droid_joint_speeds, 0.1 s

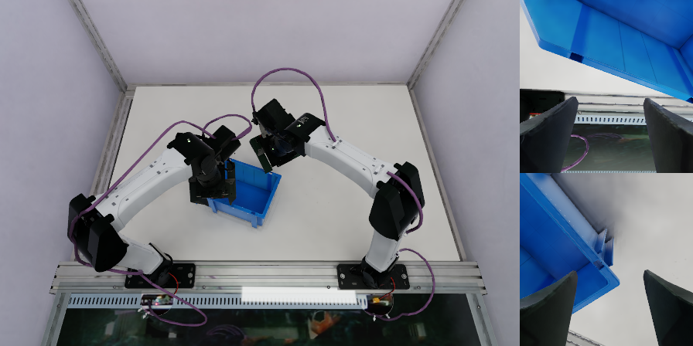R joints 44 103 93 -53 3 12, 295 -22 152, 37 28 -89, 53 -85 -4, 61. L joints -42 83 74 -74 -4 -45, 176 132 144, 15 -3 -99, 7 -100 4, 61. Camera -178 4 939, 49 2 -87, 1 -100 -1

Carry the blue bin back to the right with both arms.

[0.01, 0.43, 0.62, -0.37, -0.29, -0.52, 0.29, 0.00, 0.03, 0.03, -0.13, -0.06, -0.75, 0.29]
